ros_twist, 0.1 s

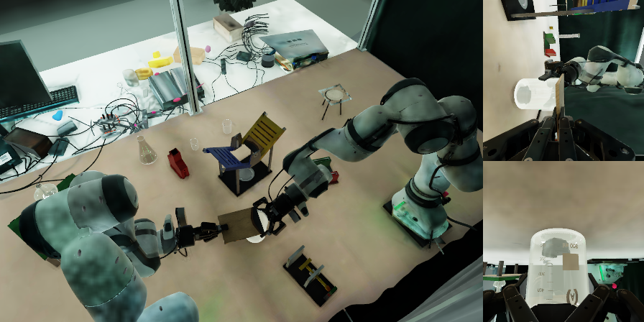R 220 99 68, -2 91 -42, -100 -3 0, 88. L 249 208 124, -28 -96 -2, -2 -2 100, 6. Camera -189 381 1154, 52 -29 -80, -49 -87 0

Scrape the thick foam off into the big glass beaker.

right_twist: {linear: {x: 0.000, y: 0.000, z: 0.000}, angular: {x: 0.00, y: 0.00, z: 0.00}}
right_gripper: {position: 0.048}
left_twist: {linear: {x: 0.000, y: 0.007, z: 0.000}, angular: {x: 0.00, y: 0.00, z: 0.00}}
left_gripper: {position: 0.000}
